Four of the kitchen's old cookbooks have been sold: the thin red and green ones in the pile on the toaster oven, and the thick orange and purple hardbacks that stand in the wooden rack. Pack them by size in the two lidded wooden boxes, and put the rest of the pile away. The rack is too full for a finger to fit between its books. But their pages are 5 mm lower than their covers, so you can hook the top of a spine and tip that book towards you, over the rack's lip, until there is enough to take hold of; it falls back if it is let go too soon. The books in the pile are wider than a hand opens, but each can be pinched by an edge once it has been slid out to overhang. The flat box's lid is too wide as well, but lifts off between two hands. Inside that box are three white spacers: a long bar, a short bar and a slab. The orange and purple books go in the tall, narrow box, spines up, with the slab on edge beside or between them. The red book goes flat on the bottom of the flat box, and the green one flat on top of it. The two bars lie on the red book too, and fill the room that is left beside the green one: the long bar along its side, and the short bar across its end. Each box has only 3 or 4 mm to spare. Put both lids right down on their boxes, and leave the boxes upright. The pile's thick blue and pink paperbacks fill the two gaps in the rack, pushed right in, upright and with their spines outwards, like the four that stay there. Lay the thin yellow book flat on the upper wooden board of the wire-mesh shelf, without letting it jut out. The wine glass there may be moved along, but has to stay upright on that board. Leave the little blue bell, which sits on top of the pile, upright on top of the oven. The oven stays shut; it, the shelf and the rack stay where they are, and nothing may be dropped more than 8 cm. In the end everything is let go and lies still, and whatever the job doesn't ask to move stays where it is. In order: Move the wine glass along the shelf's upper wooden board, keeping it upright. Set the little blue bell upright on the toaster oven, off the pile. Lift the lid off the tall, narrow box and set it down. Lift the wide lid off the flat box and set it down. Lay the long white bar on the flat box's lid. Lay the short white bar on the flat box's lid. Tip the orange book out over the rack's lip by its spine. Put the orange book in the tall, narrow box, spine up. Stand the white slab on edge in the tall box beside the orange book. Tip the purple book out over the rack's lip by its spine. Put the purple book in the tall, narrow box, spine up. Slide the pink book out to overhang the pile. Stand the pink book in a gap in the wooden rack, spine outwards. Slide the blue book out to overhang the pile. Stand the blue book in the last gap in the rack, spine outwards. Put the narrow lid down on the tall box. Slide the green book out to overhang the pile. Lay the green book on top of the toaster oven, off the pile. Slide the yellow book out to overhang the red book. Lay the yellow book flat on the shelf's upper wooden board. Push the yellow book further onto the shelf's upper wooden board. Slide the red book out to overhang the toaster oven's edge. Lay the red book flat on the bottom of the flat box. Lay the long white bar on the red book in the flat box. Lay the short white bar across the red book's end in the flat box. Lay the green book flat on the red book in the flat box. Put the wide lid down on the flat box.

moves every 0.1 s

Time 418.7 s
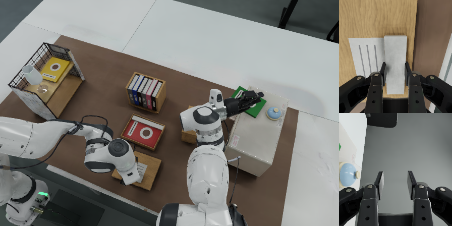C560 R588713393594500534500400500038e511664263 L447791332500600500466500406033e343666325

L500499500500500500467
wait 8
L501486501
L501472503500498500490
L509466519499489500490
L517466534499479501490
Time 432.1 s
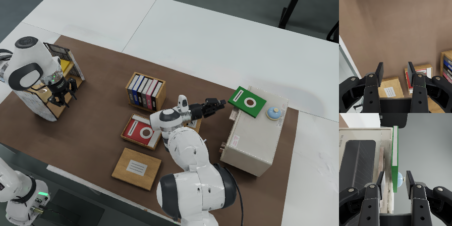C560 R557745404596501530500400501034e511675289 L380732399508600498552498585045e304664304

R500502503 L448469505502475508500
R500502502 L462475504501481507500
L472478504501486506500
L483483503500491505500
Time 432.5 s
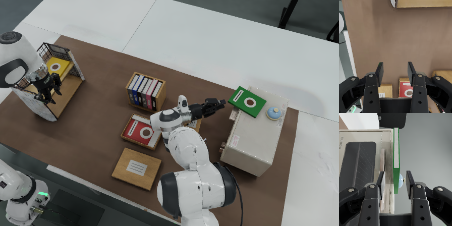C560 R557746405595500530499400500034e511676290 L368727400503600500535498594045e302666298

L489486503500494504500
L494488502500497503500
L497489501
L498490501
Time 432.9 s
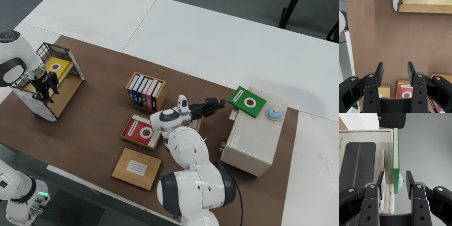C560 R557746405595500530499400500034e511676290 L366726400502600501531499595045e303666297

L498490501
L498490501
L499491501
L500494502
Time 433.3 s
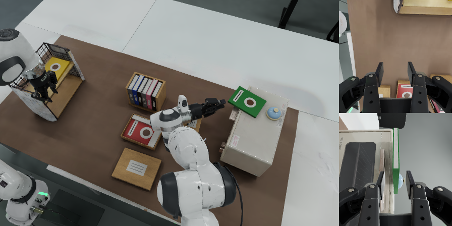C560 R557746405595500530499400500034e511676290 L365724400500600501530499595045e303666297

L501498502
L501501502
L501503502
L501503502
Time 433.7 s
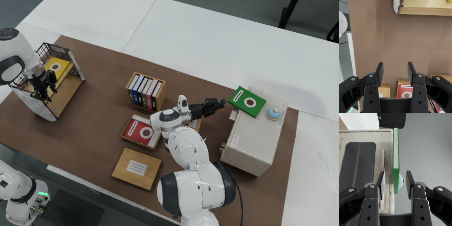C560 R557746405595500530499400500034e511676290 L365723400500600501530499595045e304666297

L501502502
L501501502
hold
hold
